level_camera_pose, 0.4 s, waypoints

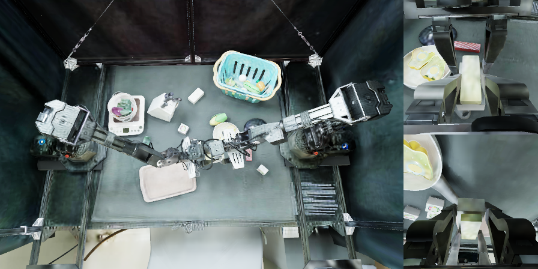R 77 942 215, -47 88 -11, 23 0 -97, 37. L 43 916 209, 87 46 15, 17 0 -99, 24. Camera 1015, 0 95 31, 100 0 0
R519735304453588489523500403037 L511729302587546515517500401024

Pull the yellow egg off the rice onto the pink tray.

R519735304453588489523501403000 L511729302587546515517500401000
